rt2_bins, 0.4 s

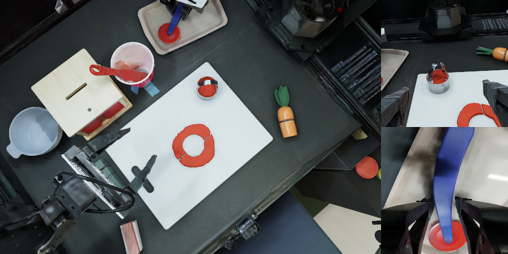R 225 -220 15, 0 1 -100, -94 -34 0, 26. L -27 65 201, 10 -98 -15, -99 -9 -5, 62. Camera -110 11 693, 10 -9 -99, -63 -78 0

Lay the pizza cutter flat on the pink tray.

0 125 127 132 127 129 128 51 128 128 128 128 128 128 0
